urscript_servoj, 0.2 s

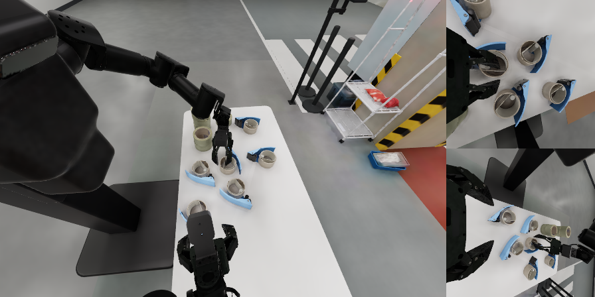R joints -13 -61 22 -115 -10 20 80, 361 -200 171, -11 60 -79, 98 18 0, 95. L joints -46 41 -68 -98 -3 36 -67, 429 104 46, -7 -36 -93, -99 17 1, 35. Camera 403 -301 717, 5 60 -80, 100 -7 0
servoj([-0.2265, -1.0690, 0.3903, -2.0027, -0.1756, 0.3486, 1.3876]) # right
rq_move(0) # right
servoj([-0.7949, 0.7225, -1.1809, -1.7134, -0.0474, 0.6237, -1.1670]) # left
rq_move(162) # left

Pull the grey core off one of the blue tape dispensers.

servoj([-0.7949, 0.7216, -1.1810, -1.7123, -0.0475, 0.6248, -1.1671]) # left
rq_move(156) # left
